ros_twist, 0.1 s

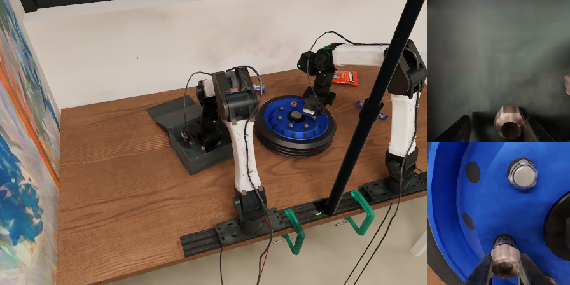R 331 -128 105, -1 0 -100, 72 69 -1, 20. L 364 282 22, -8 17 -98, 98 21 -5, 39. Camera -487 511 912, 68 -21 -70, -29 -96 0

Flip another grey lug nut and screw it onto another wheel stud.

right_twist: {linear: {x: -0.003, y: -0.003, z: -0.006}, angular: {x: 0.00, y: 0.02, z: -1.42}}
right_gripper: {position: 0.013}
left_twist: {linear: {x: 0.004, y: 0.002, z: -0.007}, angular: {x: 0.00, y: 0.00, z: 0.00}}
left_gripper: {position: 0.039}
